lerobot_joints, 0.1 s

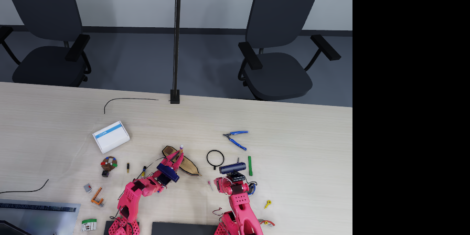R joints -15 -54 50 67 91, 158 -146 95, 46 11 -88, 23 -97 0, 18. L joints 37 25 41 -67 -88, 253 -5 96, 81 -58 1, 58 81 0, 9. Camera -105 24 878, 57 0 -82, 4 -100 3
{"right_j1.pos": -14.6, "right_j2.pos": -54.5, "right_j3.pos": 49.5, "right_j4.pos": 66.6, "right_j5.pos": 91.3, "right_grip.pos": 16, "left_j1.pos": 36.9, "left_j2.pos": 25.4, "left_j3.pos": 40.7, "left_j4.pos": -66.8, "left_j5.pos": -88.0, "left_grip.pos": 8}

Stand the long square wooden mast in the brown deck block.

{"right_j1.pos": -14.6, "right_j2.pos": -54.5, "right_j3.pos": 49.5, "right_j4.pos": 66.6, "right_j5.pos": 91.3, "right_grip.pos": 16, "left_j1.pos": 37.1, "left_j2.pos": 27.7, "left_j3.pos": 39.8, "left_j4.pos": -68.5, "left_j5.pos": -87.6, "left_grip.pos": 0}
